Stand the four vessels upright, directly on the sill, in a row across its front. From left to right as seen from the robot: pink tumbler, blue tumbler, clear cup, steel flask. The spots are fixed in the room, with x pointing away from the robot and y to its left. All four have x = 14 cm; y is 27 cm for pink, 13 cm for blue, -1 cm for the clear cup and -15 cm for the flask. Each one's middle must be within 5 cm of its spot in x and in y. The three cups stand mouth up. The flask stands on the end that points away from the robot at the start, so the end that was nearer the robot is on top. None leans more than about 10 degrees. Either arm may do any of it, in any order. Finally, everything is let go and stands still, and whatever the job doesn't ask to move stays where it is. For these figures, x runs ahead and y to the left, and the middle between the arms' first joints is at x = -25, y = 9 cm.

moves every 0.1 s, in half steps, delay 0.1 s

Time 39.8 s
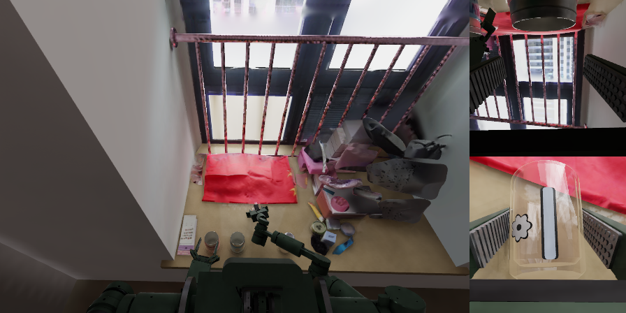C547 R535816427498579561596484524069e588734322 L467780366522513597403497523083e384752247

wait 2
R500484500
R500468500
R499452499
R499438496501500501500
R499420487510498504500
R499408479515498505500
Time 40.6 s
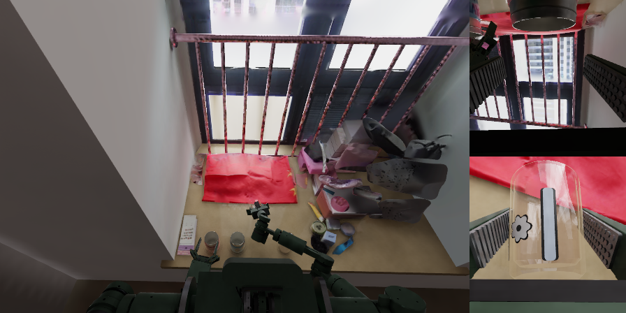C547 R535800425497577564596484524069e594736321 L467780366522513597403497523083e384752247

R501414463521498508500
R500420453528498512500
R503440439532496513500
R502454429535496516500
R504476429534496515500
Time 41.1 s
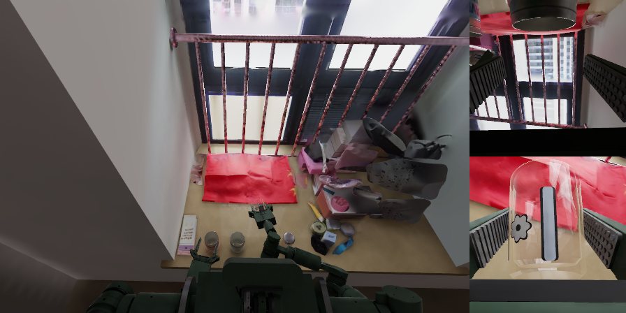C547 R535780412488555583597489522069e609747310 L467780366522513597403497523083e384752247

R504490432532496513500
R504506438528498512500
R503514439529496511500
R503522445528496512500
R504528446525498509500
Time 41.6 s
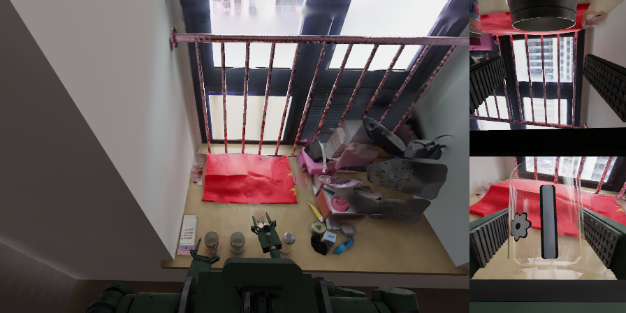C547 R535780396480526594597496522069e622754293 L467780366522513597403497523083e384752247

R502534451524498508500
R500540453524496510500
R501548458522496509500
R499556462521498508500
R498552472514498506500
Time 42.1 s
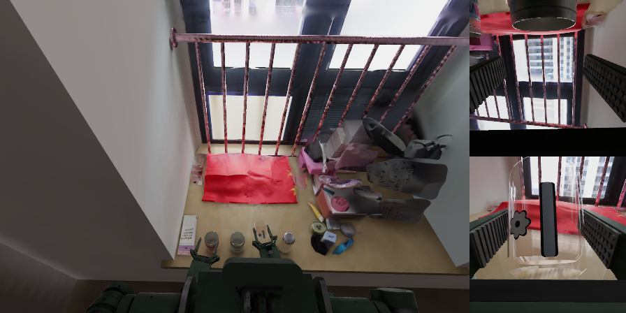C547 R536792385477502597597500523069e622756287 L467780366522513597403497523083e384752247

R496550482510498504500
R499540490507498502500
R497530494503498500500
R500524497
R497520497
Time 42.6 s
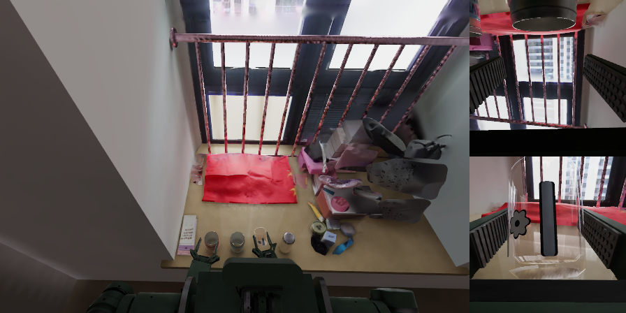C547 R536802382475497597597501525069e613757286 L467780366522513597403497523083e384752247

R499510499
hold
hold
hold
R500506500500500500509
R500514500
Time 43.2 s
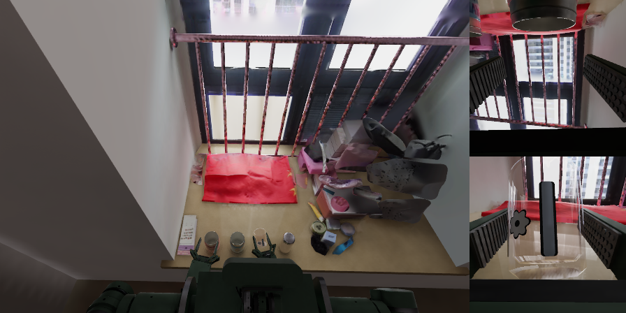C547 R536804382475497597597501525069e611757286 L467780366522513597403497523083e384752247

R499516499
R499514499
R500510500
R500508500
R500508492
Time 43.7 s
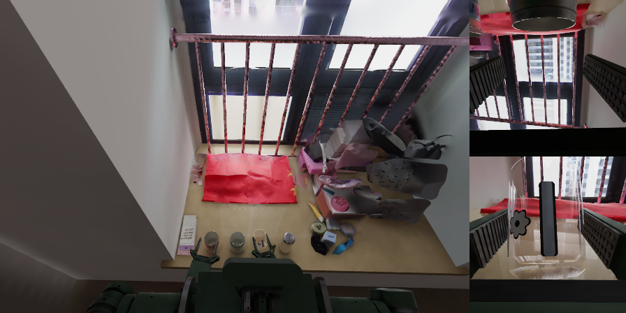C547 R536808382475497597597501525069e608757285 L467780366522513597403497523083e384752247

R502506484
R505506482
R506506480
R503508480
R503508483
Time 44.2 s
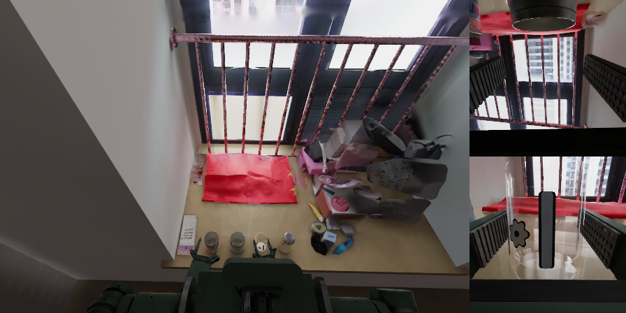C547 R537809377475496597597501525068e608757283 L467780366522513597403497523083e384752247

R503506486
R503506489
R502504493
hold
hold
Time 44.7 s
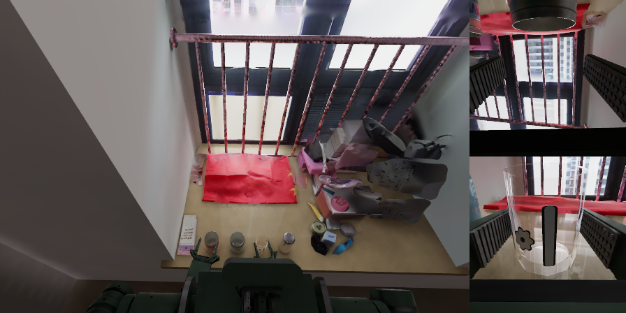C547 R537810375475497597597501525068e608757281 L467780366522513597403497523083e384752247

hold
R500500500500500500517
R500500500500500500517
R500500500500500500514
R500500500500500500505
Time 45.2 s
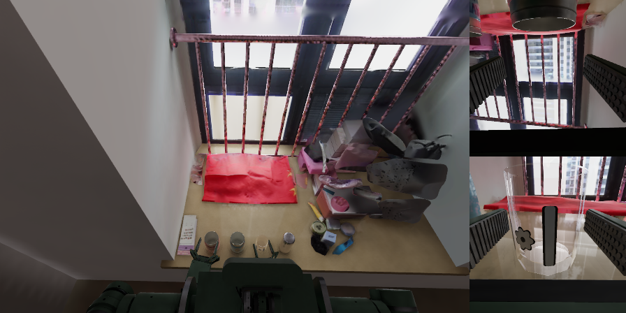C547 R537810375475497597597501525084e608757281 L467780366522513597403497523083e384752247

hold
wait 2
R500496497
R502492493
R505482485
R508472476
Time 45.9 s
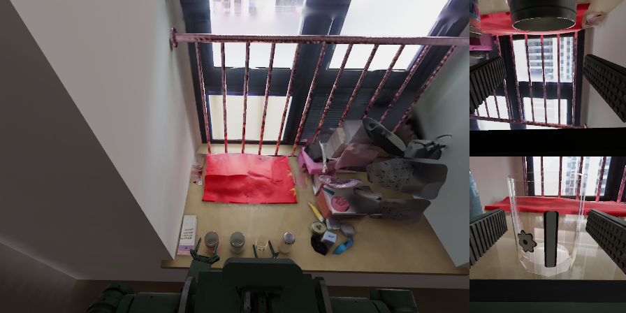C547 R537808373475496597597501525084e611758281 L467780366522513597403497523083e384752247

R509464469
R509458463
R511462468
R510468473
R507480482
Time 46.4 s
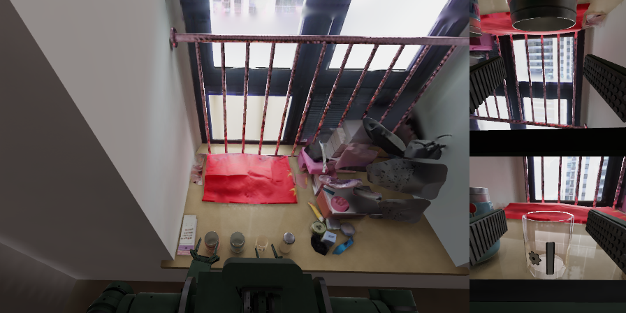C547 R540798364475496597597501525084e621758278 L467780366522513597403497523083e384752247

R503488489
R502494496
hold
hold
hold
